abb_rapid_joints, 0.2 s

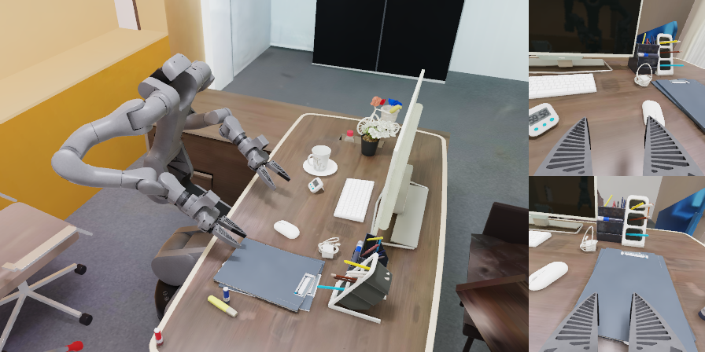R joints -147 -49 26 -152 50 -16 -31, 375 -298 87, 85 2 -53, 7 -100 7, 54. L joints 110 13 14 -159 -13 55 9, 411 61 113, 82 -31 -48, -29 -95 12, 94. Camera 901 -1460 1240, -29 77 -56, 94 35 0
T_ROB_R: MoveAbsJ [-146.7,-49.4,26.5,-151.6,50.2,-15.7,-31.0], vmax, fine, tool0;
T_ROB_R: g_MoveTo 54.3;
T_ROB_L: MoveAbsJ [110.3,13.2,13.8,-159.2,-13.0,55.5,8.6], vmax, fine, tool0;
T_ROB_L: g_MoveTo 93.9;

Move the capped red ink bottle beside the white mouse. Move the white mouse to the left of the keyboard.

T_ROB_R: MoveAbsJ [-148.0,-45.9,27.7,-151.7,51.0,-15.6,-31.9], vmax, fine, tool0;
T_ROB_R: g_MoveTo 54.7;
T_ROB_L: MoveAbsJ [108.1,13.4,15.1,-158.2,-12.7,56.9,8.9], vmax, fine, tool0;
T_ROB_L: g_MoveTo 94.9;
